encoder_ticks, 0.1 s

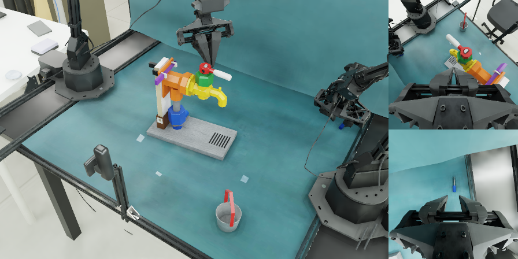R joints -49 -11 58 -47 29 90, 259 -352 53, 50 -7 -86, -17 -99 -1, 32. L joints 21 8 -2 -37 67 71, 60 -4 239, -41 -50 -76, -77 64 0, 0. Camera -682 -439 796, 61 40 -69, 55 -84 0
1494,1926,2708,1513,2383,3075,32,2291,2138,2028,1622,2809,2857,0

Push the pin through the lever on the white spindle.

1491,1933,2707,1505,2387,3086,34,2291,2138,2028,1621,2809,2857,0
